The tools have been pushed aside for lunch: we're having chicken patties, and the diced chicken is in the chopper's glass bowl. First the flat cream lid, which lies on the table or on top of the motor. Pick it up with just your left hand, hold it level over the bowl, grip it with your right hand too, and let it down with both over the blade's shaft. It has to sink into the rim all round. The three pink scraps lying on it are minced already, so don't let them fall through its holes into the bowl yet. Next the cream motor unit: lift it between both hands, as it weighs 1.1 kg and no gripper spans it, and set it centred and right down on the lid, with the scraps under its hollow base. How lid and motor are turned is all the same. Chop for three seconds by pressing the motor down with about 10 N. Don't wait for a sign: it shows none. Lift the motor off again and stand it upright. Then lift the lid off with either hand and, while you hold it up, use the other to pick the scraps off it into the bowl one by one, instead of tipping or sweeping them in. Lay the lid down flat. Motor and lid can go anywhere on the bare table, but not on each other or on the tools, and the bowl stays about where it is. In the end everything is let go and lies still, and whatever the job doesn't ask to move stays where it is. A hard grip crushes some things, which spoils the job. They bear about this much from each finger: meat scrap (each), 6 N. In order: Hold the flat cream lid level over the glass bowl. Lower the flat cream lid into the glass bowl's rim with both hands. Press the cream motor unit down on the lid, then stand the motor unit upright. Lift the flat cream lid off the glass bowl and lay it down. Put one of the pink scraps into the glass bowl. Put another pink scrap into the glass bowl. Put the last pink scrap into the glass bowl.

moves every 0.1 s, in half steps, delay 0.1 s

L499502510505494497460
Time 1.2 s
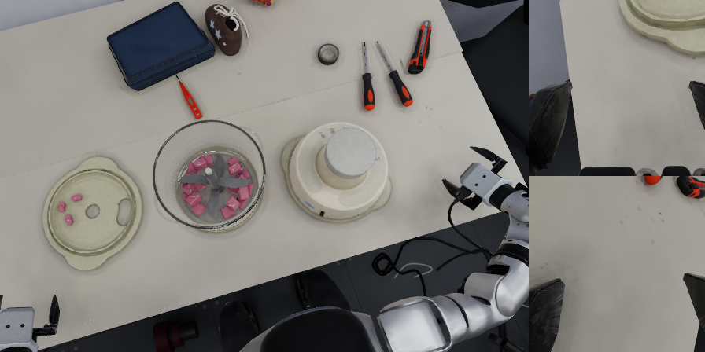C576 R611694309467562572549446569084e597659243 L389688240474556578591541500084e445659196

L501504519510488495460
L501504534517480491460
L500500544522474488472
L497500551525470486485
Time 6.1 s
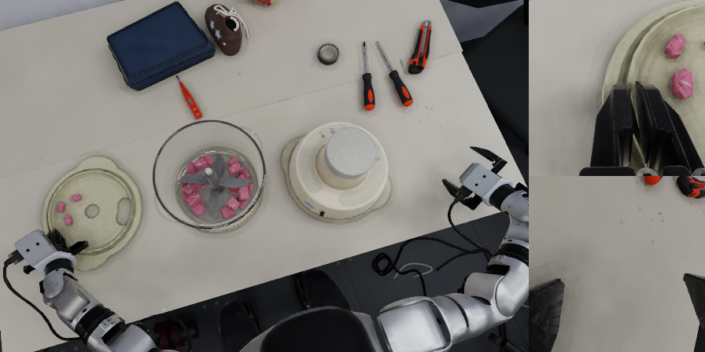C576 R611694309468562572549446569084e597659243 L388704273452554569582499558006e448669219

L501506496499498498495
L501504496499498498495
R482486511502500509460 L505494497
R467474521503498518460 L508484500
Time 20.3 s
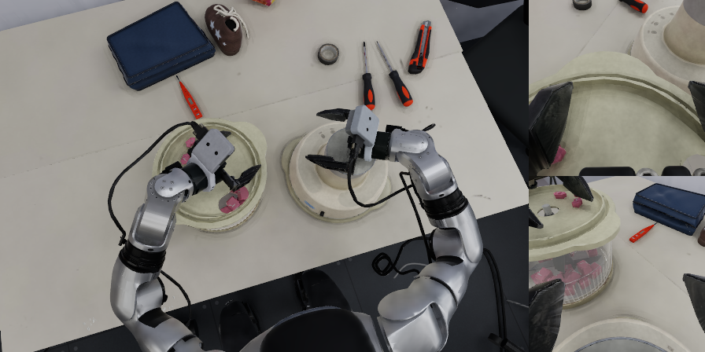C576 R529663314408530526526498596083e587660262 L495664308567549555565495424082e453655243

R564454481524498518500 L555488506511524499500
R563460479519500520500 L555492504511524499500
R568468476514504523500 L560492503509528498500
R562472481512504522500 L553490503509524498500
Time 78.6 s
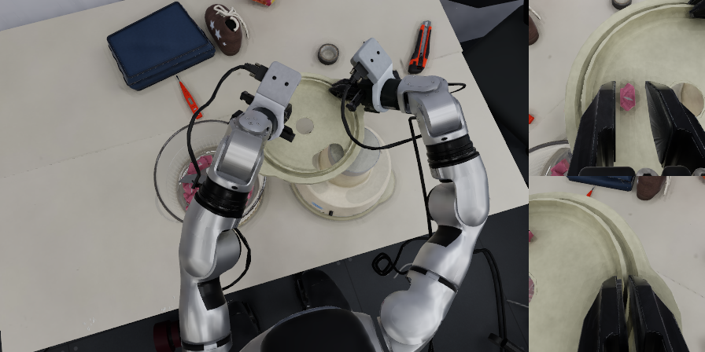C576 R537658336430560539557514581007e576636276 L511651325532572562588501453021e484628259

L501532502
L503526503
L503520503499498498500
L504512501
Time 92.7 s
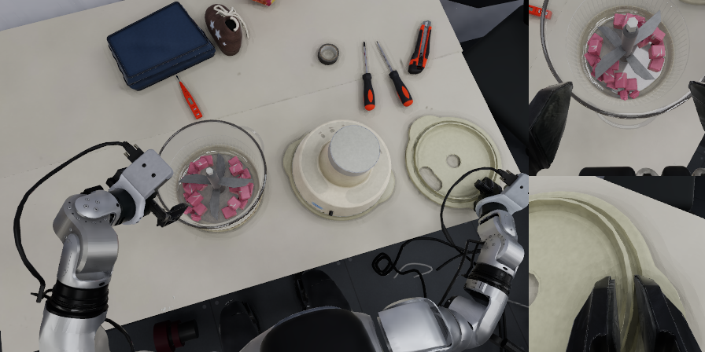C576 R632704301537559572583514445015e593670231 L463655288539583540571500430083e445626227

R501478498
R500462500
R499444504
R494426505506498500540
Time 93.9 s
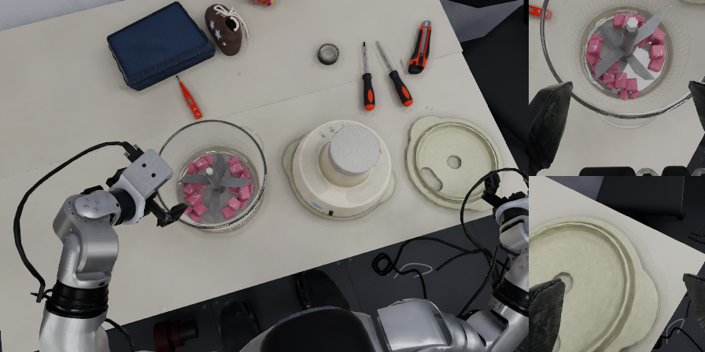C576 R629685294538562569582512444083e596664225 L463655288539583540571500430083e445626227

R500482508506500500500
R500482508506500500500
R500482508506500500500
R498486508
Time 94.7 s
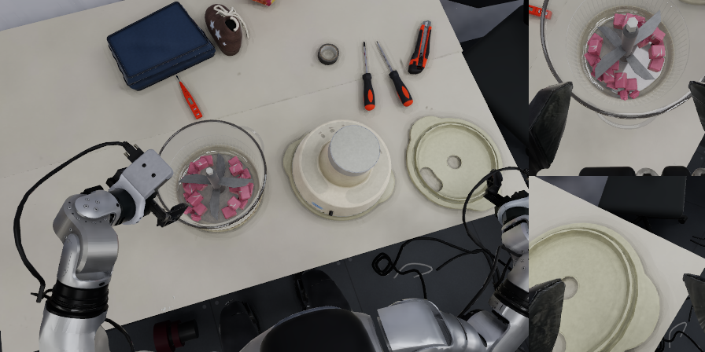C576 R629683294538560570582514445083e596664225 L463655288539583540571500430083e445626227

hold
hold
hold
hold
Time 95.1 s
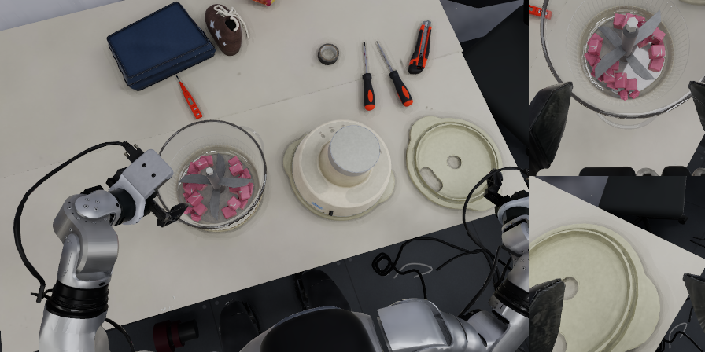C576 R629682294538560571582514445083e596664225 L463655288539583540571500430083e445626227

hold
hold
hold
hold
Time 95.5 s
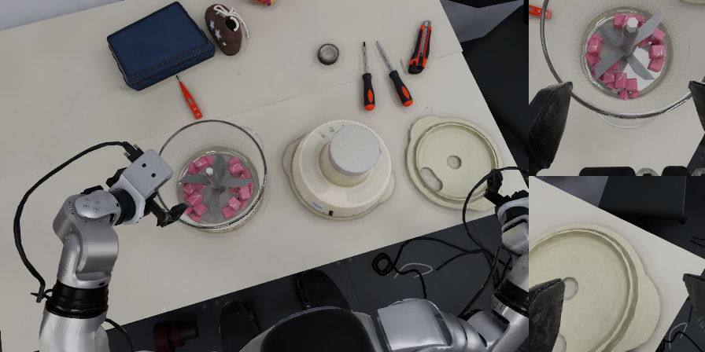C576 R629682294538560571582514445083e596664226 L463655288539583540571500430083e445626227

hold
hold
hold
hold
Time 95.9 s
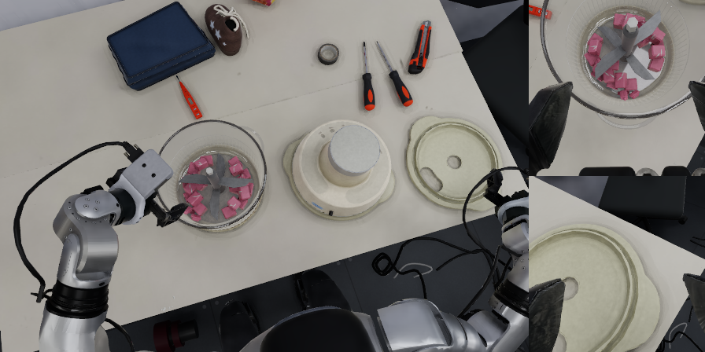C576 R629682294538560571582514445083e596664226 L463655288539583540571500430083e445626227

done
